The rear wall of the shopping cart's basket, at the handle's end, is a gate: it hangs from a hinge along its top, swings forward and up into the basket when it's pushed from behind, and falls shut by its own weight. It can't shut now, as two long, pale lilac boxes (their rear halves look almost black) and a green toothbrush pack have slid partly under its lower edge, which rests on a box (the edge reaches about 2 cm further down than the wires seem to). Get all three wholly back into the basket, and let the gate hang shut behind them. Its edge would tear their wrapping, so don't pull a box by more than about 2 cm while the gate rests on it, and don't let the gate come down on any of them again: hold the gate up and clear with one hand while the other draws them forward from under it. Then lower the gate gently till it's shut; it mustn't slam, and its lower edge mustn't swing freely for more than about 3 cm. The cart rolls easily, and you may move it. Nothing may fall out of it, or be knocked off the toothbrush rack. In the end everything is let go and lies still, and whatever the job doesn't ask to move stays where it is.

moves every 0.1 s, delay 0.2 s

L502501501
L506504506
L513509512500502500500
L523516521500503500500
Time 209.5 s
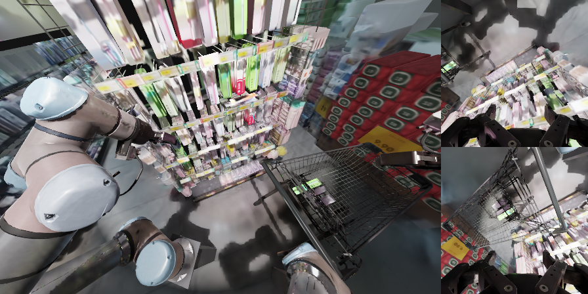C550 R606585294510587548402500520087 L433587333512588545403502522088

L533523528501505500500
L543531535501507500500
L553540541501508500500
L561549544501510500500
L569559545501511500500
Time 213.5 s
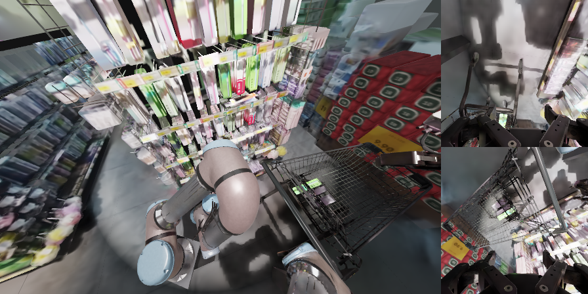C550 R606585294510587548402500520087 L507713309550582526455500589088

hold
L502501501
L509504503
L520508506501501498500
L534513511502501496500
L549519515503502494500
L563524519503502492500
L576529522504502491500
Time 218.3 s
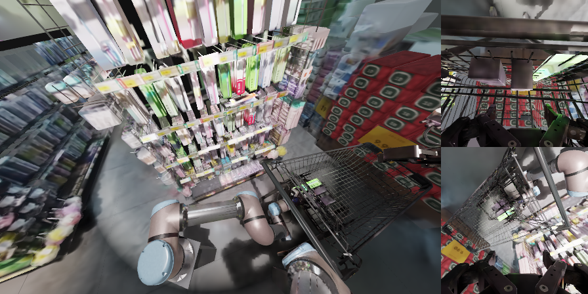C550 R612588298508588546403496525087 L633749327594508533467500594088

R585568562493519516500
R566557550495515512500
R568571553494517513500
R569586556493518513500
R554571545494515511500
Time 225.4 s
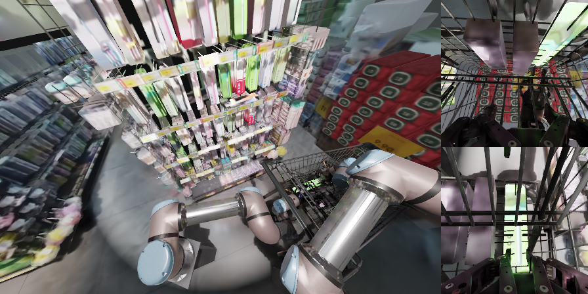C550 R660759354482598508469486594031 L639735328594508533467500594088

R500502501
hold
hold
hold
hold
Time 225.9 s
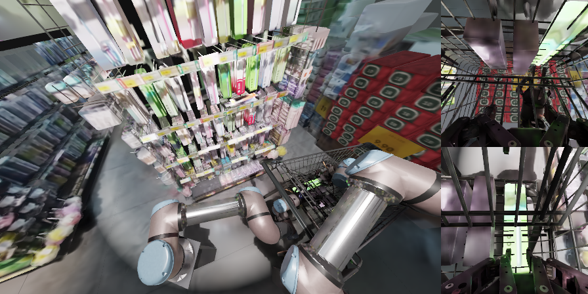C550 R660760354482598508469486594031 L640734329594508533467500594088

R500502500
R499504500
R499505500
R499506500
R499505500
R499505500
R499505500
R499504501
R499504501
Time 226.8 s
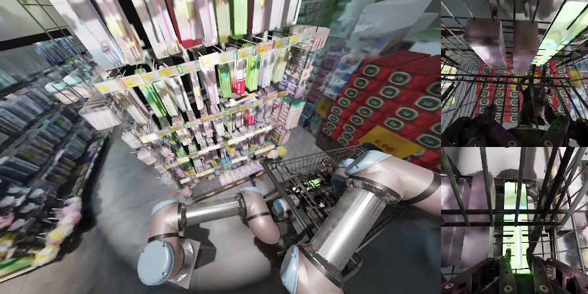C550 R660762354482598508469486594031 L639734328594508533467500594088

R499504501
R499504500
R499504500
R500504500
R500504500
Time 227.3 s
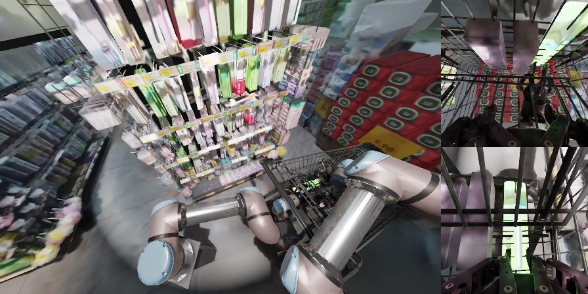C550 R659763355482598508469486594031 L639734328594508533467500594088

R500504500
R499503500
R499502500500500500468
R499502500500500500468
R500501500500500500468
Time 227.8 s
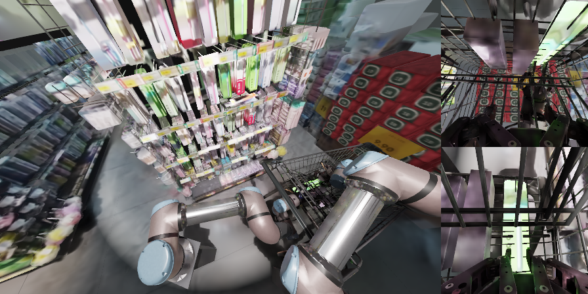C550 R659764355482598508469486594031 L640734329594508533467500594088

R500500500
R500500500500500500481
R500499500500500500485
R500500500500500500485
R500500500500500500485
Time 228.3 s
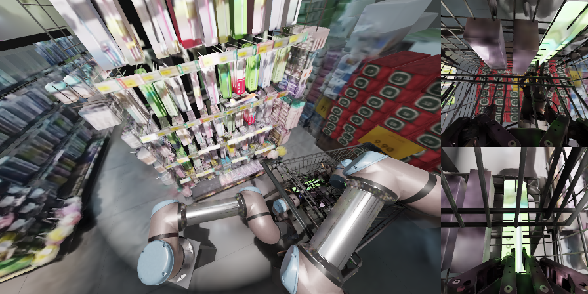C550 R659764355482598508469486594014 L640734329594508533467500594088

R503497501
R505495501
R511494503
R516494504
R521493505
R523494505
R522496504
R520498503
R515499502
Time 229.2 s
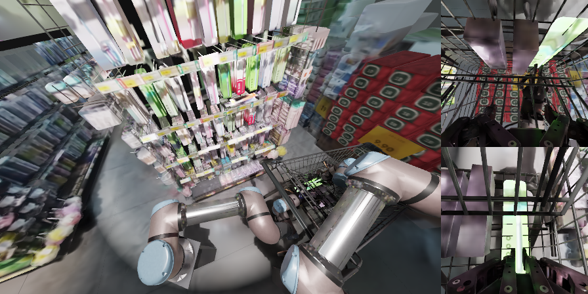C550 R664762356482598508469486594014 L640734329594508533467500594088

R514499502
R513499502
R513499502
R513499502
R513499502
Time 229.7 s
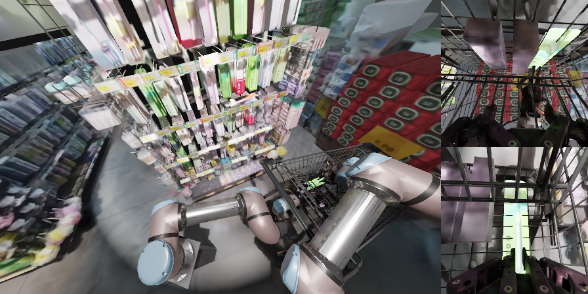C550 R669762357482598508469486594014 L640734329594508533467500594088

R512499501
R511499501
R510499501
R509499501
R508500501
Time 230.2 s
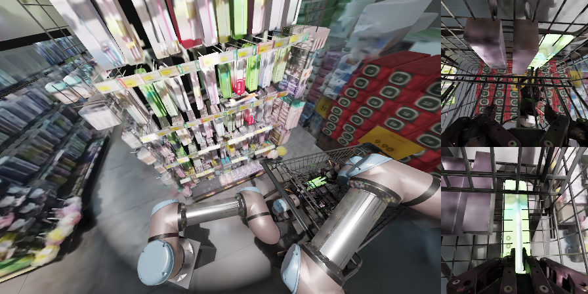C550 R672761358482598508469486594014 L640734329594508533467500594088

R507500500
R506500500
R506500500
R505500500
R505500500
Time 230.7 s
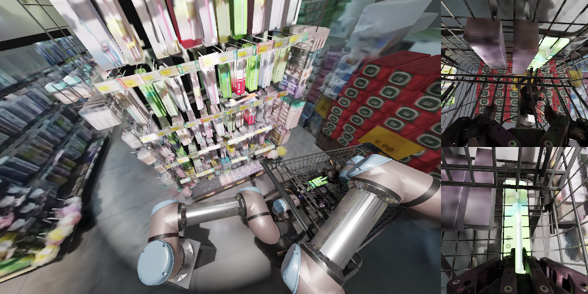C550 R674761358482598508469486594014 L640734329594508533467500594088

R505500500
R505500500
R504500500
R504500500
R504500500
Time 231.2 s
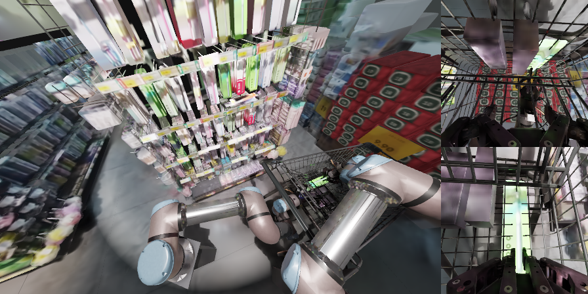C550 R676761359482598508469486594014 L640734329594508533467500594088

R505501500
R505501500
R504501499
R503501499500499500517
R502501499500499500517
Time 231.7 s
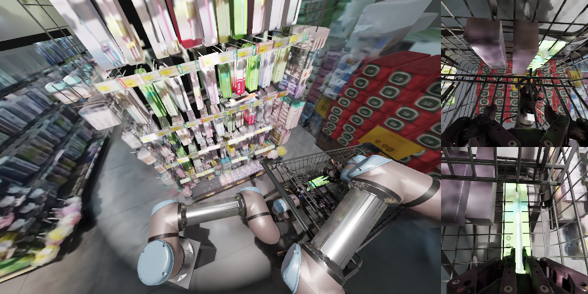C550 R677761359482598508469486594014 L640734329594508533467500594088

R501501499500499500517
R501501499499500500517
R501501499499500500512
hold
hold
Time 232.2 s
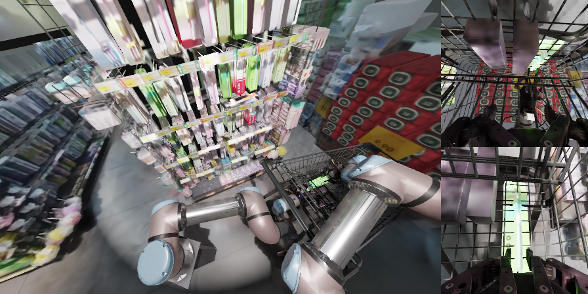C550 R677761359482598508469486594031 L639734328594508533467500594088

hold
hold
hold
R490489487499500498524
R482478474497500497524
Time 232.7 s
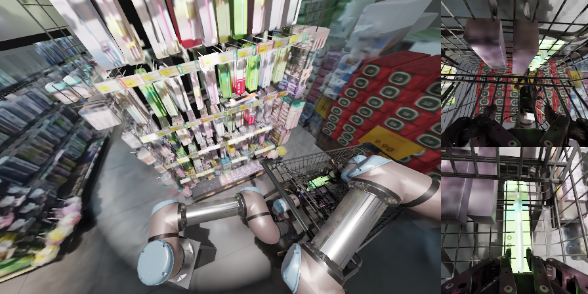C550 R678761359482598508469487594031 L639734328594508533467500594088

R474466461495499495524
R470457454494499493524
R467454449493499493511
R465452447493500493500
R471464456494500494500
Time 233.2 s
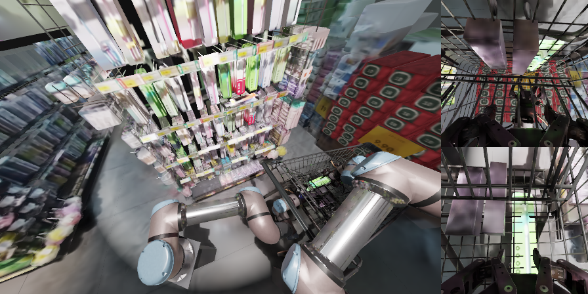C550 R672756350485599504468492594055 L639734328594508533467500594088

R478476467496500495500
R484488477497500497500
R490495485
R494500491
R496503495
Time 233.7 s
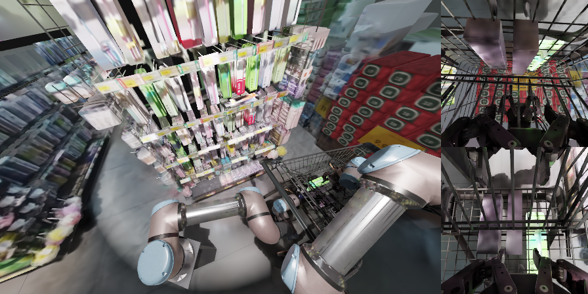C550 R664747338490599498468499595055 L639734329594508533467500594088

R498505498
R499506500
R499507500
R499507500
R499506500
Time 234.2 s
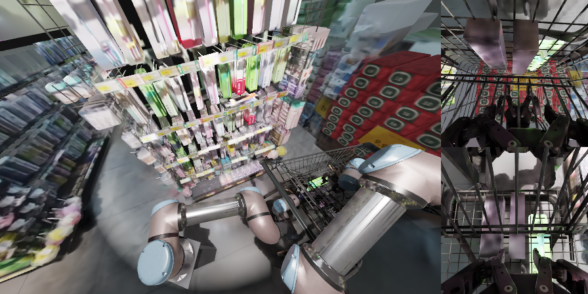C550 R663747337491600497468500595055 L639734329594508533467500594088

R500505500
R500505500
R500505500
R500504501
R500504501
